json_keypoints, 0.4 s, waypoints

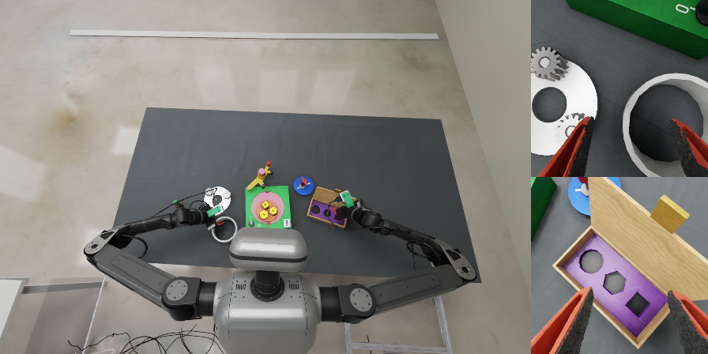R 362 -318 153, 48 22 -85, 41 -91 -1, 58. L 317 239 93, 23 -45 -86, -89 -46 0, 60. Camera 78 5 1225, 37 1 -93, 3 -100 0
{"right": {"points": [304.3, -345.0, 254.6, 345.9, -282.5, 153.2, 377.7, -354.0, 152.3]}, "left": {"points": [289.0, 292.3, 196.5, 281.7, 220.5, 92.7, 352.4, 256.7, 93.0]}}

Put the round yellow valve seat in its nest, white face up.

{"right": {"points": [279.9, -335.1, 259.1, 301.9, -283.2, 146.1, 333.1, -355.3, 146.4]}, "left": {"points": [289.0, 292.2, 196.5, 281.6, 220.3, 92.7, 352.6, 256.6, 93.1]}}
